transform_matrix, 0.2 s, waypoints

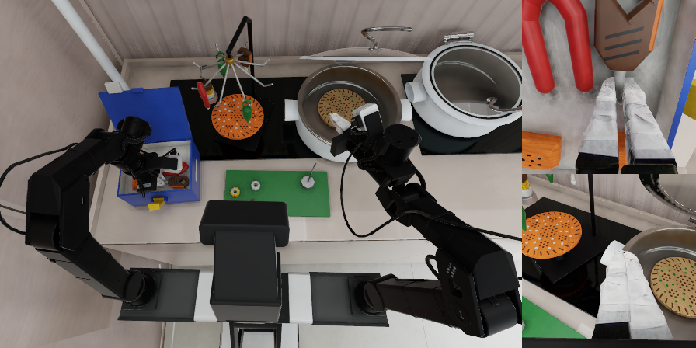R 378 -184 290, 85 48 -21, 49 -87 1, 0. L 278 273 98, 3 -18 -98, -99 -11 -1, 8. Camera 9 -31 844, 37 2 -93, 3 -100 -1
right matrix: 0.179 0.489 0.854 0.378 0.106 -0.872 0.478 -0.184 0.978 0.005 -0.208 0.290; gripper: 0.000
left matrix: 0.104 -0.994 0.030 0.278 -0.978 -0.108 -0.181 0.273 0.183 -0.010 -0.983 0.098; gripper: 0.008

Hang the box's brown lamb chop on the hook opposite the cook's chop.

right matrix: 0.180 0.490 0.853 0.378 0.106 -0.872 0.479 -0.183 0.978 0.005 -0.209 0.290
left matrix: 0.105 -0.994 0.022 0.279 -0.976 -0.108 -0.188 0.273 0.190 -0.002 -0.982 0.116; gripper: 0.000
